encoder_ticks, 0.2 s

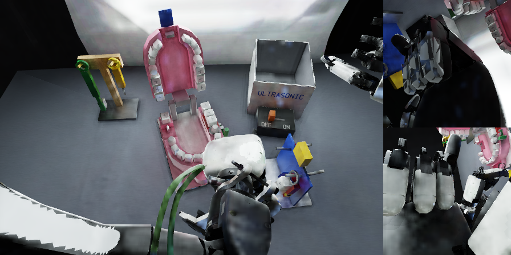R joints -49 -33 50 -28 57 -93, 450 -197 234, 50 26 -83, -25 -87 -43, 64, tips 37 117 71, 39 29 80, 25 72 4, 39 72 -9, 54 69 -26. L joints 33 -94 46 -83 -81 115, 348 -69 65, 7 -81 -57, 100 8 2, 39, tips 30 -101 70, 31 -39 72, 17 -69 6, 32 -69 -7, 46 -70 -20. Camera 180 42 485, 59 3 -81, -1 -100 -5
1488,1671,2617,1730,2699,986,64,37,117,71,39,29,80,25,72,4,39,72,-9,54,69,-26,2429,975,2571,1107,1126,3351,39,30,-101,70,31,-39,72,17,-69,6,32,-69,-7,46,-70,-20

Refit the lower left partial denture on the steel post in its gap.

1490,1673,2616,1729,2693,981,62,37,117,71,39,29,80,25,72,4,39,72,-9,54,69,-26,2424,954,2585,1093,1115,3341,35,30,-101,70,31,-39,72,17,-69,6,32,-69,-7,46,-70,-20
